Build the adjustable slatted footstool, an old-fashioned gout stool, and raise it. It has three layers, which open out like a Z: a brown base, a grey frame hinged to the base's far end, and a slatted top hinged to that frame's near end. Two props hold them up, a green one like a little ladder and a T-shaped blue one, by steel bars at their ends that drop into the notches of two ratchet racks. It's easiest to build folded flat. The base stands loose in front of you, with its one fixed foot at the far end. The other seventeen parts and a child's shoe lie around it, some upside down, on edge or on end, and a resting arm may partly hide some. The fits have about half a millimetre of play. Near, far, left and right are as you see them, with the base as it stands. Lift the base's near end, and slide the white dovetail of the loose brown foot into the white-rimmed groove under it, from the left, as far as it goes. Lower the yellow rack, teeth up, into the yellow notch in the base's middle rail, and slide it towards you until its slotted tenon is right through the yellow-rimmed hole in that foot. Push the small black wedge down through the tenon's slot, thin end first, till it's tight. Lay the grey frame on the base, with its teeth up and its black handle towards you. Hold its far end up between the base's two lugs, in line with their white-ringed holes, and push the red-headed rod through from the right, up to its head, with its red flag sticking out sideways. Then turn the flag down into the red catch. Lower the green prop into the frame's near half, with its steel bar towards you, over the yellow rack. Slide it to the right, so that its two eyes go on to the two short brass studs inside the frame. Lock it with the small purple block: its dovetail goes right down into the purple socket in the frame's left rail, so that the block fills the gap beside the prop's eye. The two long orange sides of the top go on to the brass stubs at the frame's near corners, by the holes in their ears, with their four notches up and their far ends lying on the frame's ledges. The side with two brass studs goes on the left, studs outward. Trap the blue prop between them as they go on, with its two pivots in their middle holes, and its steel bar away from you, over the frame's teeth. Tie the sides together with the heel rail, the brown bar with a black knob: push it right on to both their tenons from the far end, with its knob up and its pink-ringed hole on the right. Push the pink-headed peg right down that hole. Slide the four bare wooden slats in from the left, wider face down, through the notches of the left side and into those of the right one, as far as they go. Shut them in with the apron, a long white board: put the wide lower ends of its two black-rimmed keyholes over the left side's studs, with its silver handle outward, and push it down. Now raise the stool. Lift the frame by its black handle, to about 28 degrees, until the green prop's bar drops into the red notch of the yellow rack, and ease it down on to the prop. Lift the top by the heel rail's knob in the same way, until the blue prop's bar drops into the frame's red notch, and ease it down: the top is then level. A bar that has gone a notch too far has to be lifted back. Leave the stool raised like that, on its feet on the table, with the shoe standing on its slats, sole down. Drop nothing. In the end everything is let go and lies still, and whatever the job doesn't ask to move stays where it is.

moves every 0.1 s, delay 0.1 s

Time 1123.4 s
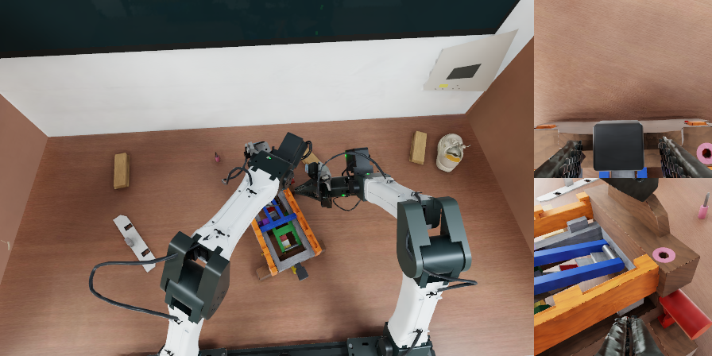C562 R521689342407536509514511598000 L495678348480586546592501538047

R509459485460528503500 L464468529504521497500
R508462484454532506500 L453486538501527499500
R508467484450535508500 L454502535498531502500
R507472482448535511500 L463513533497535502500
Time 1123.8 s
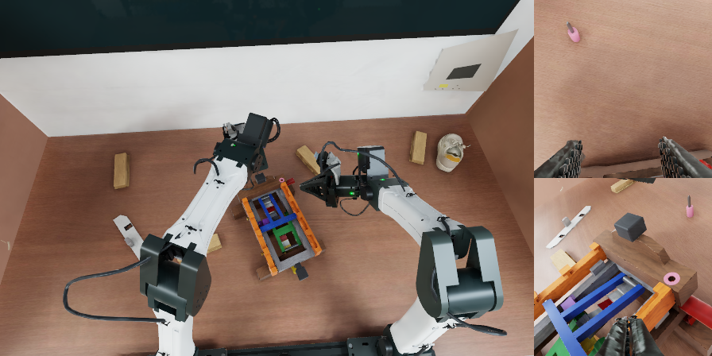C562 R522672336409537520536545582000 L477671361489584553597497524047

R505472483448536513500 L469523533496536502500
R506472484449536516500 L472533535495536502500
R506471485450537518500 L472534536496535501500
R507472486451536522500 L475534535499534500500
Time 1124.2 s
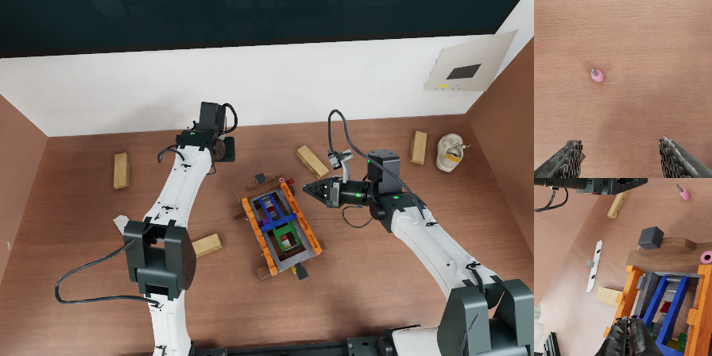C562 R522659329412536531546579540000 L461681374501586551600501497047

R507473487452536524500 L478535532499532499500
R507474487452535527500 L492539523499525499500
R507474488453534529500 L506542518500519498500
R507474489455533532500 L514527508500513497500
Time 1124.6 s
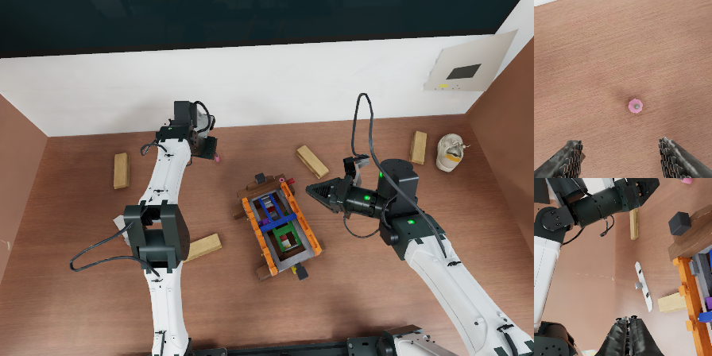C562 R522645322415530542529595490000 L450696384510587548597502476047

R508474490456532534500 L516509503501509497500
R508488497466524525500 L514495502502506497500
R509500505477517515500 L513492502502505497500
R508510510486511506500 L513492500502504497500
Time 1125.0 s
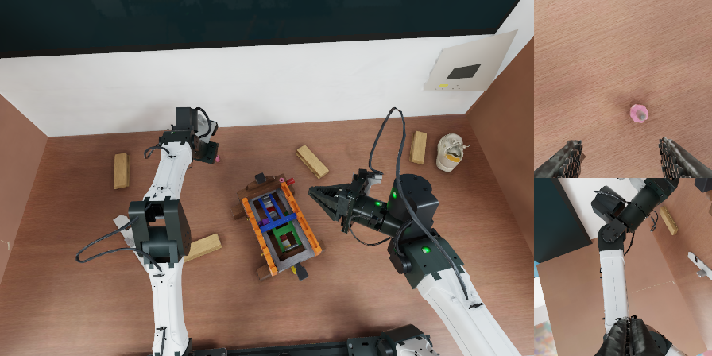C562 R523636318417523551499590457000 L451700385512588547596502472047

R507511509492508502500 L512493500501504497500
R506511508495507500500 L511495499501503497500
R506510508496506499500 L509495499500502498500
R505508507498505499500 L507496498
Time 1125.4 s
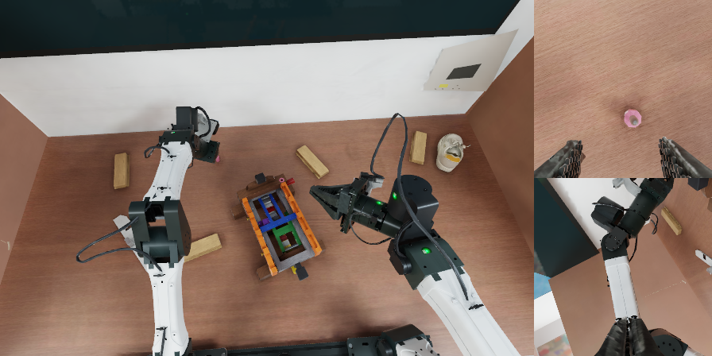C562 R524637319419525554494587451000 L453699385515587547595500469047

R503506505499503499500 L504496499
R502505503 L501496500
R501503502 L498496500
L498496500
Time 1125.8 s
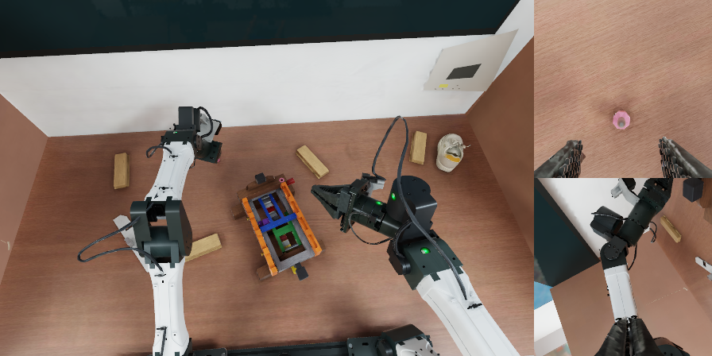C562 R524639320421526556494587451000 L454699384516587546595499468047

L498496501
L498496501
L498496501
L498496501
L498496501
L499497501
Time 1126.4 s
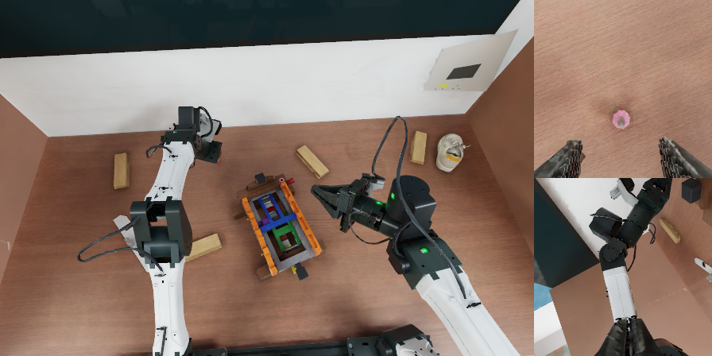C562 R524639320421526556494587450000 L454699385516587547595499468047

L499498500
hold
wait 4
L500506502501500500484
L501513504501500500484
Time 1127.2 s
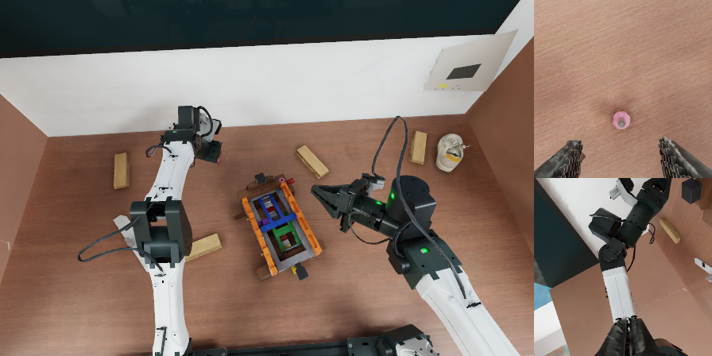C562 R524639320421526556494587451000 L454699385516586548595500468039

L501520503499501500492
L502525501
L502528501
L502528501
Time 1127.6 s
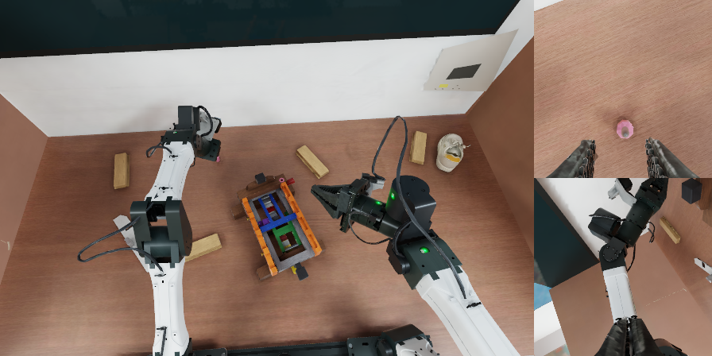C562 R524639320421526556494587451000 L454698387516585550595501469032

L502532500497501500500
L502535501496501500500
L503540498495501500500
L503544497493501500500
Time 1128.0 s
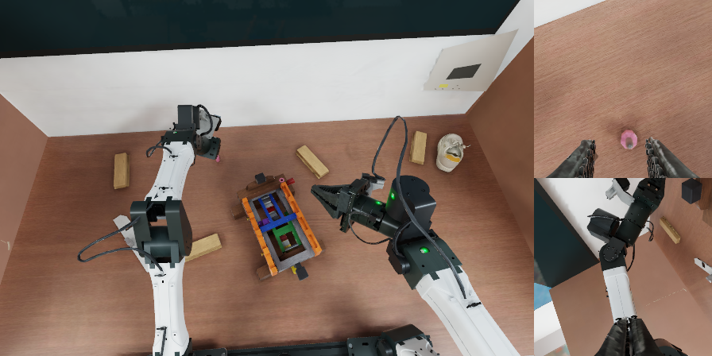C562 R524639320421526556494587451000 L454698389516584553595502469032

L503545497493501500500
L503543496493501500500
L503536496494501500500
L503530497495501500500
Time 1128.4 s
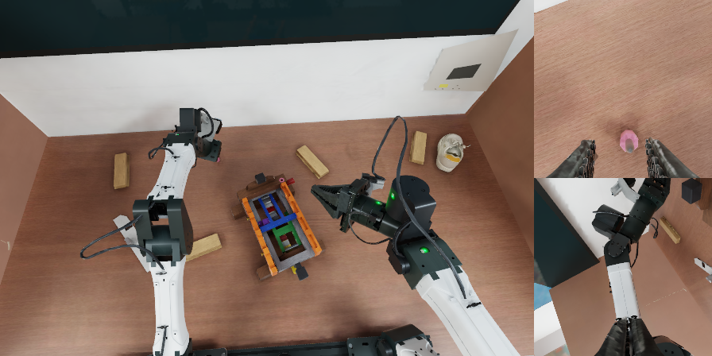C562 R524639320421526556494587451000 L454701388516584551595501469032

L503529497496501500500
L503530497496501500500
L503531496495501500500
L503531494494501500500
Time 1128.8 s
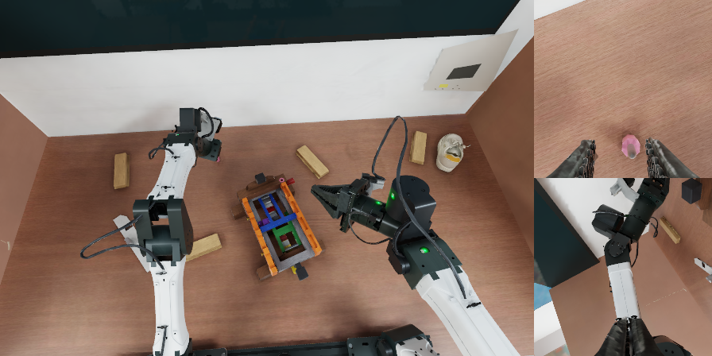C562 R524639320421526556494587451000 L454703389516584552595501469032

L503525495495501500500
L503511497
L502500498
L501497499
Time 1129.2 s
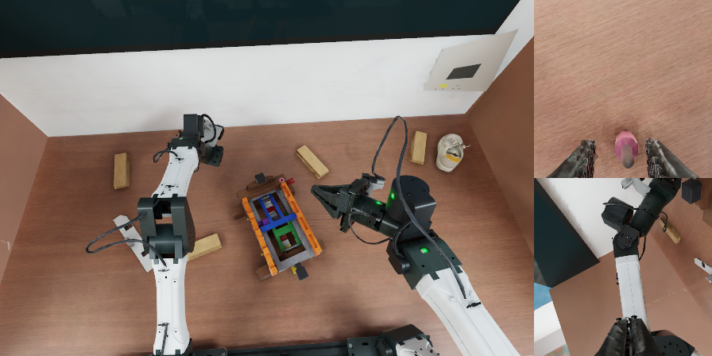C562 R524639320421526556494587451000 L455709388516586548595500468032

L500497499
L501496500
L500496500
L500496500
L500496500
L500496500
L500496501
L501496501
L500496501
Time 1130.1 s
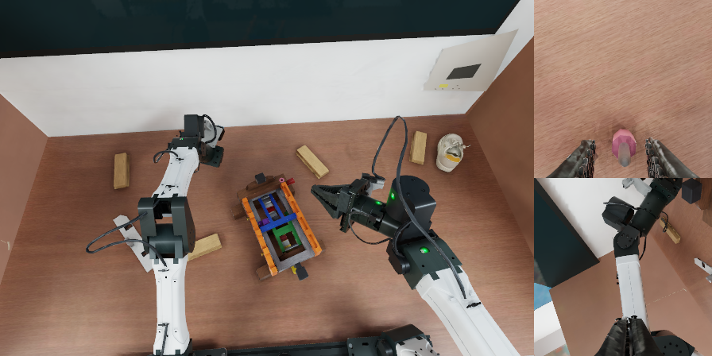C562 R524639320421526556494587451000 L455710387516587547595499468032

L500496502
L500496501
L500496501
L500496501
L500496501
L501496501
L501497501501501501500
L501496501
L501497501
L501497501
L501497501
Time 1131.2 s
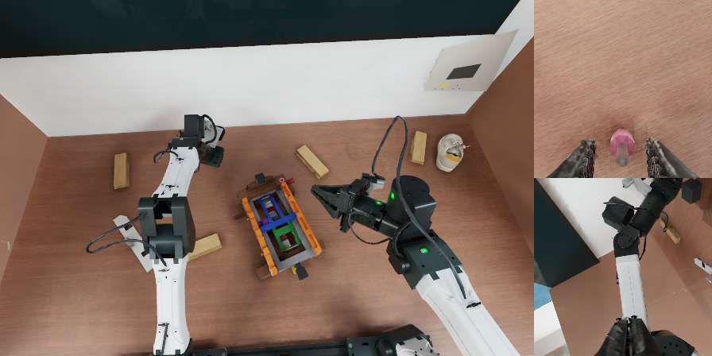C562 R524639320421526556494587451000 L455710387517587547594500467032

L500497501
L499497501
L499497501
L499497501
L499497501
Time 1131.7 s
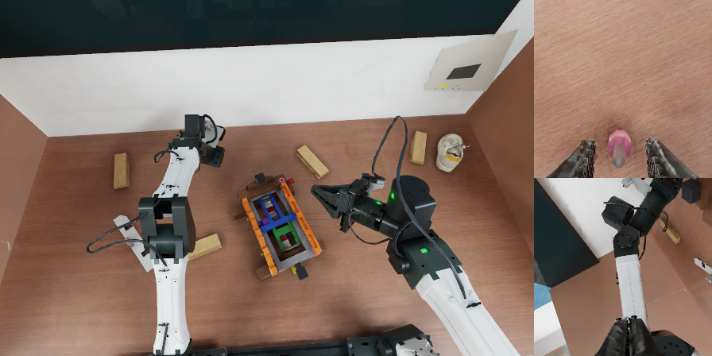C562 R524639320421526556494587451000 L456710387517587547594500467032

L499498501
hold
hold
hold
L499500500500499500469
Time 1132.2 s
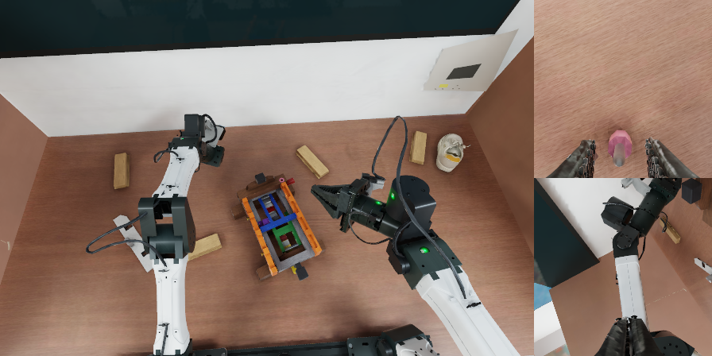C562 R524639320421526556494587451000 L456709387517587547594500467032

L499500500500499500469
L499500500500500500491
hold
hold
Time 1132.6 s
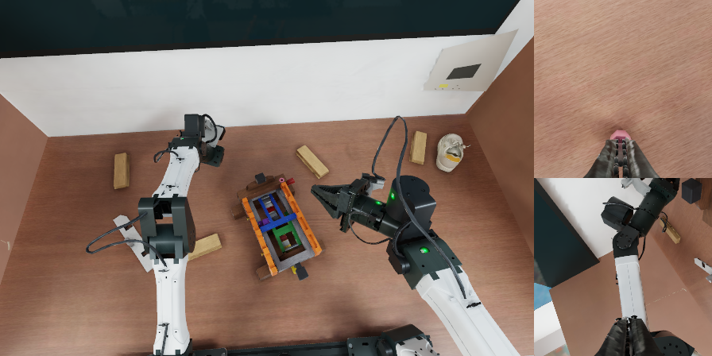C562 R524639320421526556494587451000 L455709387516587547594500467005

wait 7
R487504509498498500540 L501484500
R474508519497497500540 L501468500500499499496
R468508523497498500523 L513450499502493490496
R470499524 L525437501506486482496
R482488517503502502500 L539433492505480472496
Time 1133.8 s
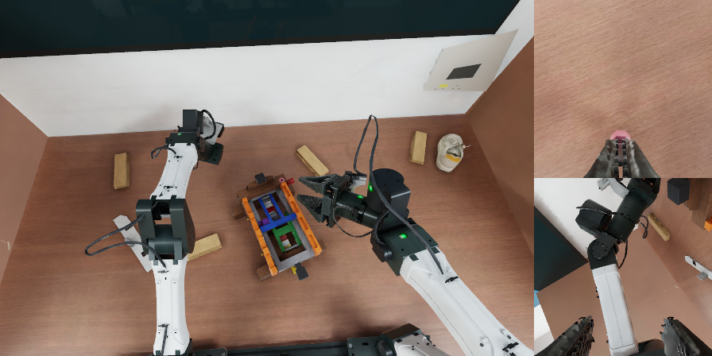C562 R515646325419530550498585447040 L456698387518585549596496471005

R492486511503503502500 L550439483501478465496
R498485507502503502500 L553450473495478460496
R498485505502502502500 L552458468491478457496
R498485504502501502500 L548463462487479456496
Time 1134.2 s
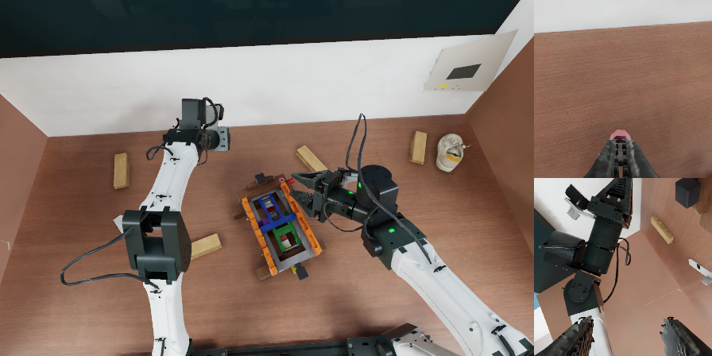C562 R514646327420529552497585447040 L471675382533573560593466489005

R498485504502501501500 L546462458485481456496
R498488503 L545463453483484456496
R499495501 L544464449482486456496
L542469444479488456496
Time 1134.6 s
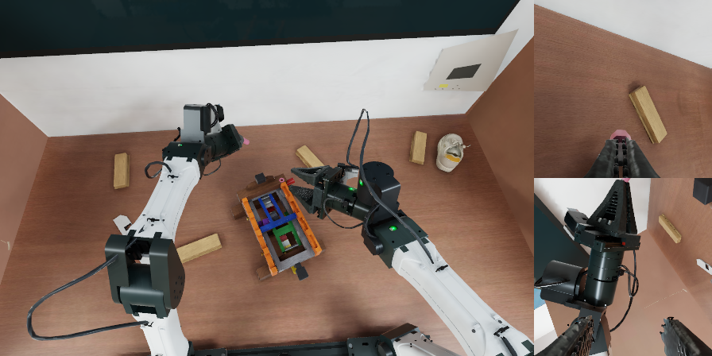C562 R513642328420527553495586449040 L484660368550559563572431507005

L539473441476490457496
L536479438473493458496
L534482436471495459496
L531487433469498460496
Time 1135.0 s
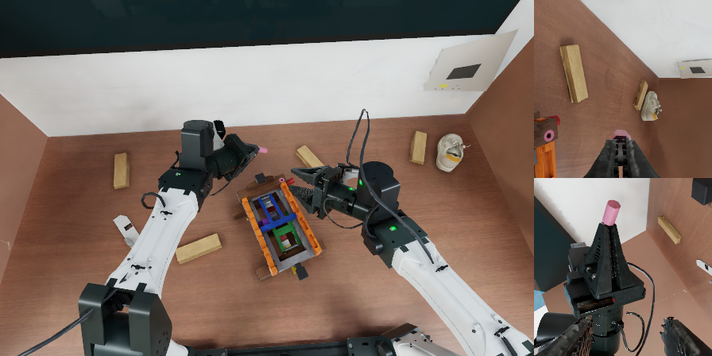C562 R513643328420528553495586448040 L495647349566544561538410524005

L529490431467500461496
L521499453473501472496
L513506476479501483496
L508512494486500492496
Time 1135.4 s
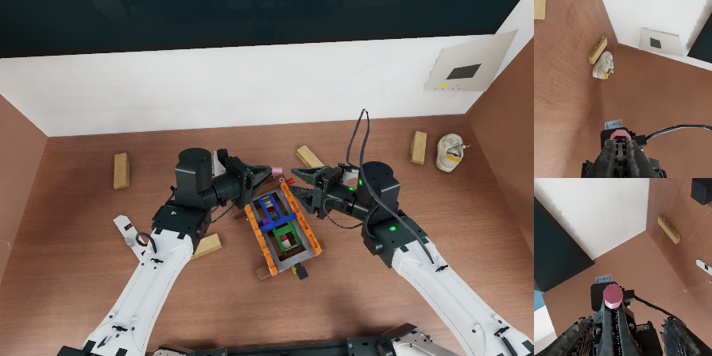C562 R513643328420528553496585448040 L501641333578532554509409541005

L506515499489500496496
L505513500492501498496
L505513500494501499496
L504512501495501499496
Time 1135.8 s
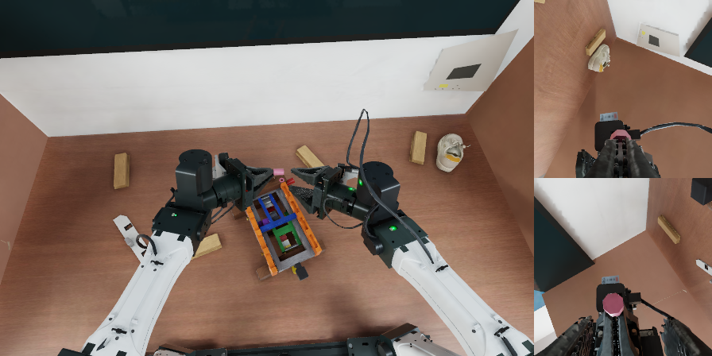C562 R513643328420528553496585448040 L501641332579532553506411545005

L503512501495501500496
L501510502497501500496
L501506501
L500503500
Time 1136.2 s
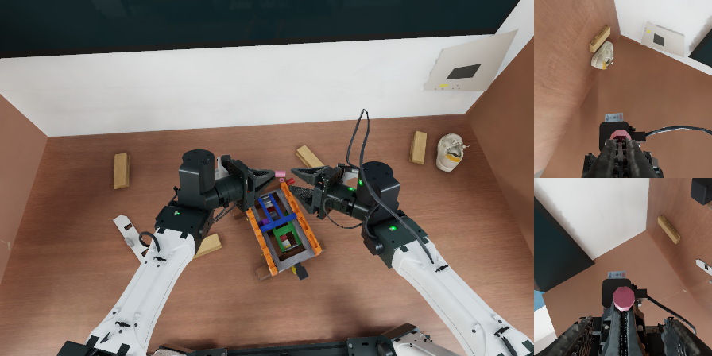C562 R513643328420528553496585448040 L502644332579533551506413548005

hold
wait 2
R495501504502501501500
R490502507
R489506509502502500500
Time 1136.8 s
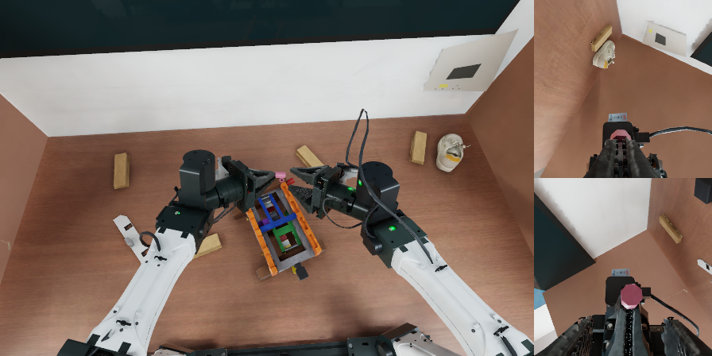C562 R511642328419526553495587451040 L502645332580534551506413549005

R494507508
R496504508
R496502507501503501500
R494502508502502501500
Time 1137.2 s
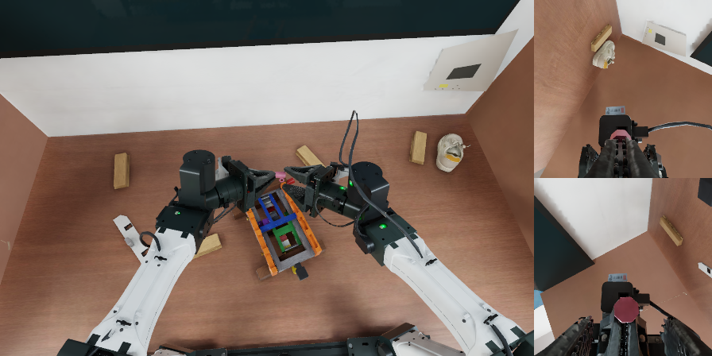C562 R509644330420526554495587451040 L502645332580533551506413549005

R494502508
R494504508501502501500
R495502507
R498500505
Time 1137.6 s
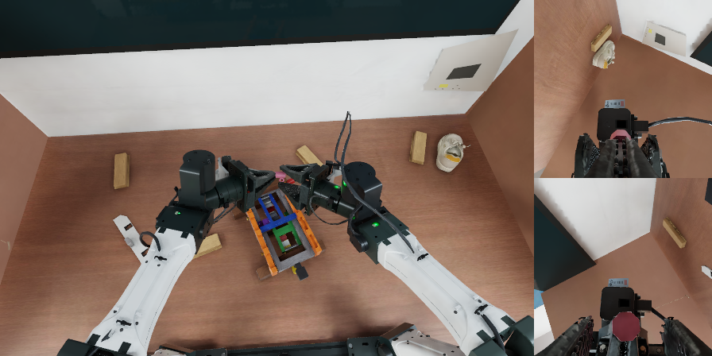C562 R506645331420525555495588453040 L502645332580533551506413549005

R500500504
R500499503
R500499503
R500499503
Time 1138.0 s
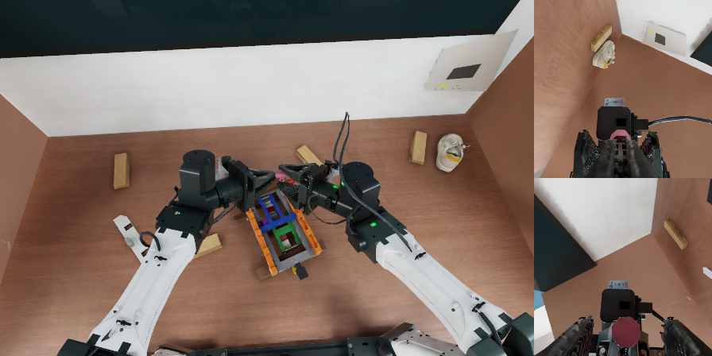C562 R506645332420525555494588453040 L502645332580533551506413549005

R500500502
hold
hold
hold
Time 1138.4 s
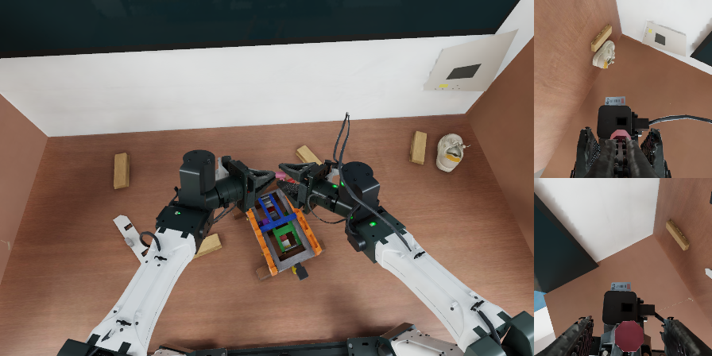C562 R506645332421524556493588453040 L502645332580533551506413548005

hold
R500500500500500500460
R500500500500500500460
R500500500500500500485
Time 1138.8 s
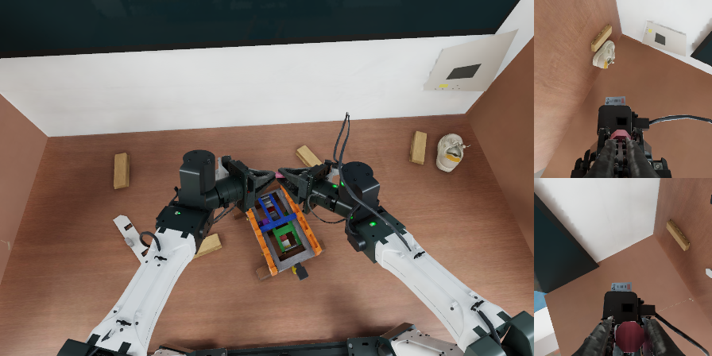C562 R506645332421524556493588453013 L502645332580533551506413548005

R500500500500500500488
R500500500500500500488
R500500500500500500488
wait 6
L500500500499500500516
L500500500500500500516
L500500500500500500511
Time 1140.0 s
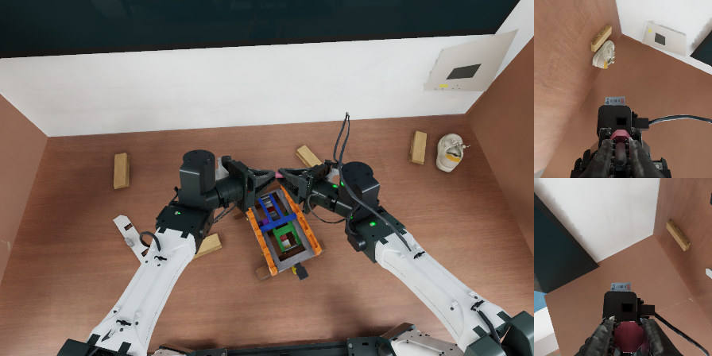C562 R506645332421524556493588453013 L502645332580533551506413548019

hold
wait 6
L490496494
L479491487
L471488481502502501500
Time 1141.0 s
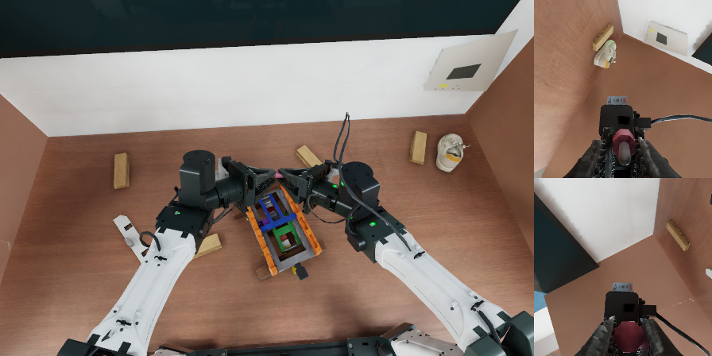C562 R506645332421524556494588453013 L501646331580535549506414551020

L467483478505503502500
R502506507507496486490 L470498480512514510500
R503513512514491472490 L473513482519524518500
R502516517522486462490 L474519487528534523500
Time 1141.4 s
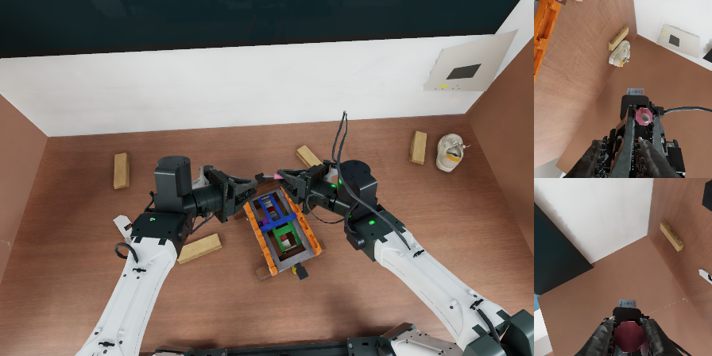C562 R505648333422533553505588452013 L489650323580544542518417554020

R504515519529483458490 L475517493536539525500
R506516521532482456490 L474518496541543525500
R507517521532481455490 L473520498543544526500
R506519521531481453490 L471524500544545527500
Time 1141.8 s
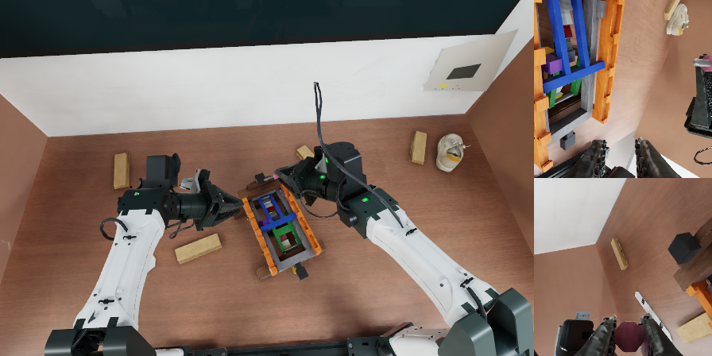C562 R506655338431552550547585477013 L481660317580557519552419526020

R506519522530481453490 L468529500542545528500
R505519521530480452490 L466533499540544530500
R506520521529481452490 L464535498537543531500
R508521521528481451490 L462537496534542532500
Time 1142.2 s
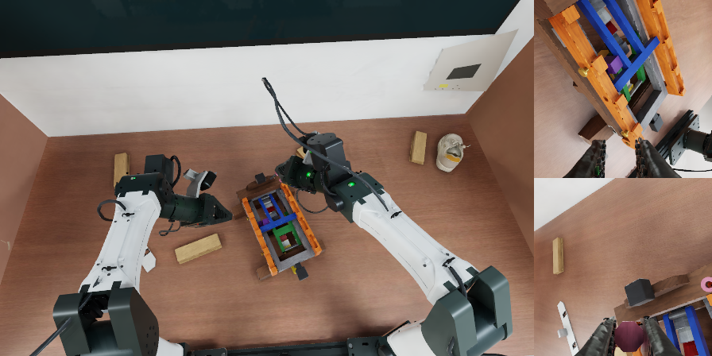C562 R506661344447565555581558510013 L473671315569572509571436472020

R509522520526482450490 L461540493529541532500
R509525517522485456490 L460544491526540533500
R509527514518488462490 L459543490526539533500
R508529509511492474490 L459540489525538533500
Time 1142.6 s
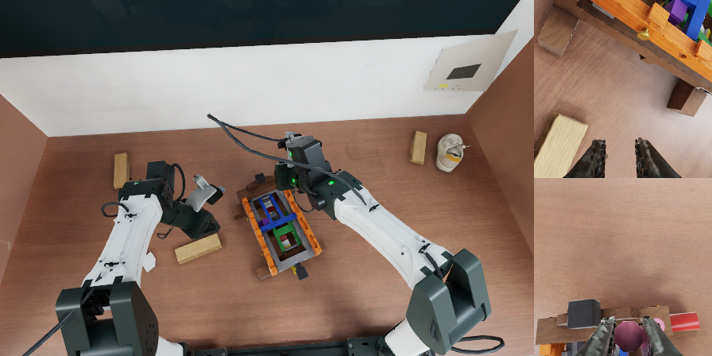C562 R507667350465567565593515534013 L463686312547588507565470430020

R508535502504495483490 L459533489525538533500
R508533497499497489490 L470533494519528525500
R506526494497498492490 L481537496512519518500
R504517494497499495490 L489525497505510511500
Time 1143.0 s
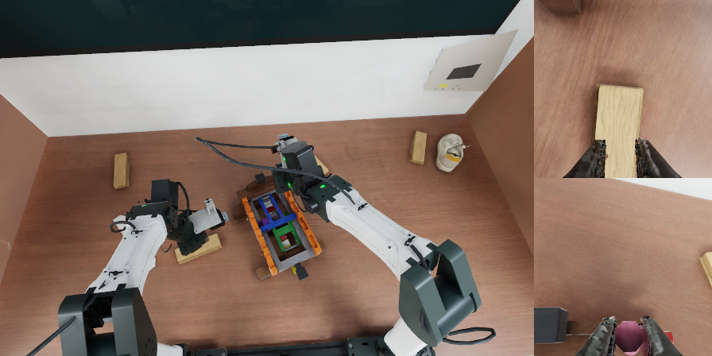C562 R508673352470567568592503538013 L455700310528595516544503410020

R503514495497499496490 L493511496501505506500
R503514494497499496490 L495503500500502504500
R503514494497499496490 L496502500
R503513494497499497490 L497501501
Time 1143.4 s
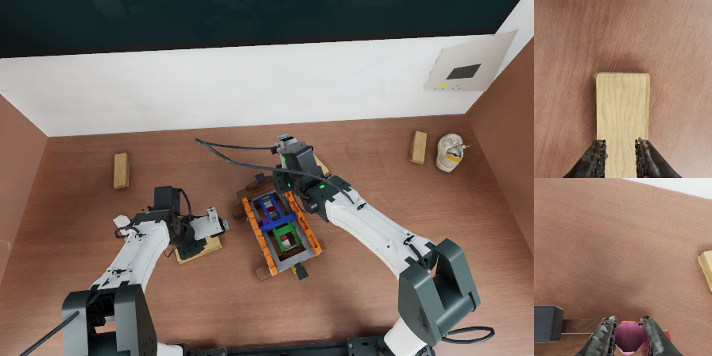C562 R508673352471568568592501538013 L454702309524596516539505408020

R501511495498499498490 L497501501
R500506497 L498501501
R500503499
hold
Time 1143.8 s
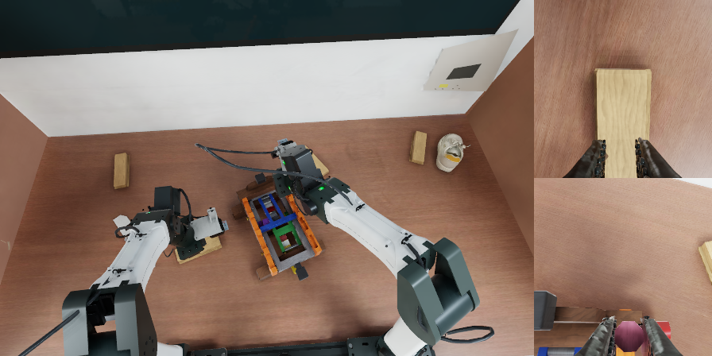C562 R509676351472570566592500539013 L453703309523596515539505408020

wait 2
R499501499499500500490
R499503499
R499505500498500500490
R499507500
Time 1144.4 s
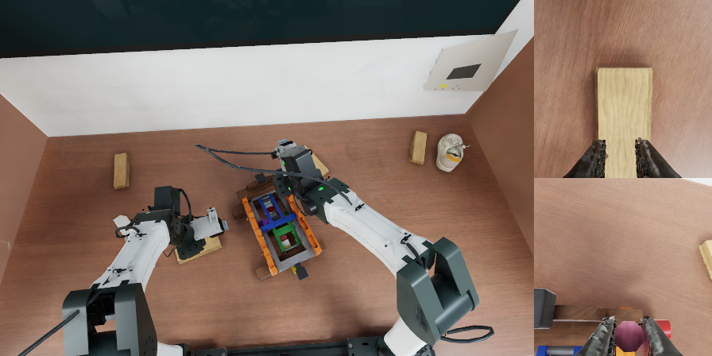C562 R509677351472570566592500539013 L453703309523596515539505408020

R499506500
R499506500498500500490
R499508500
R500508500498500499490
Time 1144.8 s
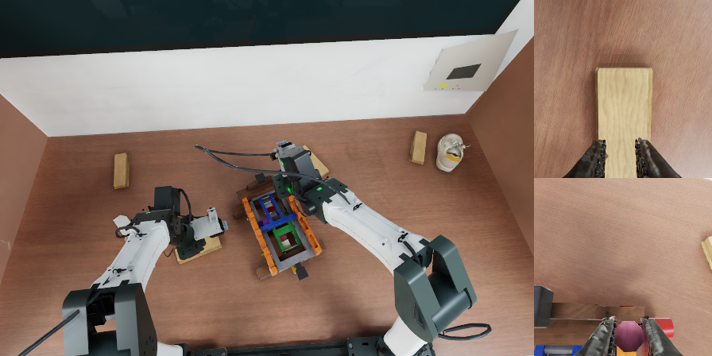C562 R509679351473571565592500539013 L453703309523596515539505408020

R500506501
R500503500
R500502500
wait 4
R500505500
R500509500
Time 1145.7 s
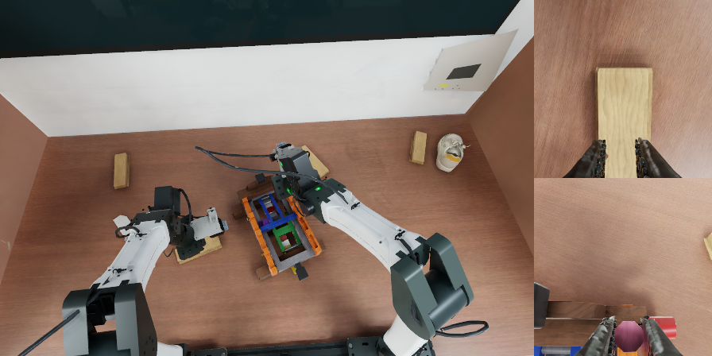C562 R509680351473572564592499539013 L453703309523596515539505408020

R500511500499501501490
R501511499
R501508499
R501508499
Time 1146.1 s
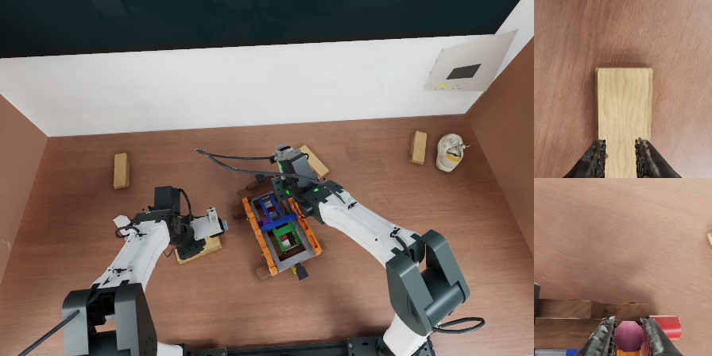C562 R508684351474573563592499539013 L453703309523596515539505408020

R501509498
R501510498500502501490
R502510497
R502510497
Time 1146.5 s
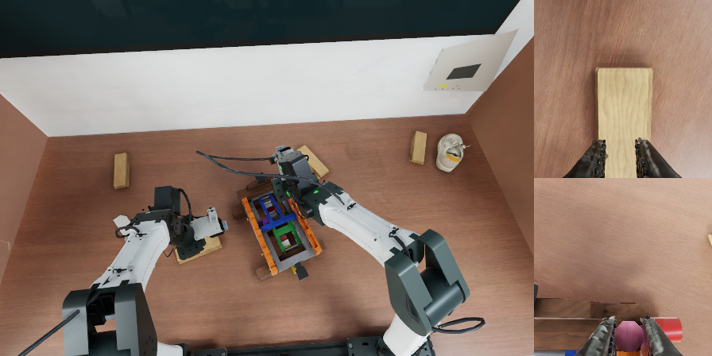C562 R508684351473571565592499539013 L453703309523596515539505408020

R502510497
R502510497
R502510497
R502510497
R502510497
R502510497
R501507498499501500514 L500499500500500500540
R501504499499501500514 L500499500500500500540
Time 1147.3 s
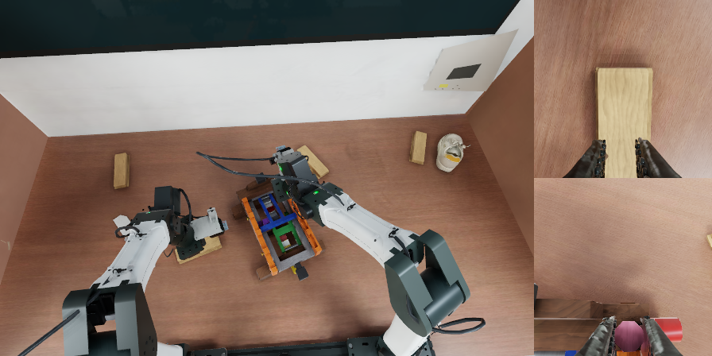C562 R508684351473571565592499539015 L453703309523596515539505408041

R500501499500500500511 L500499500500500500523
R500493501 L500499500500500500505
R500493501
R499493501
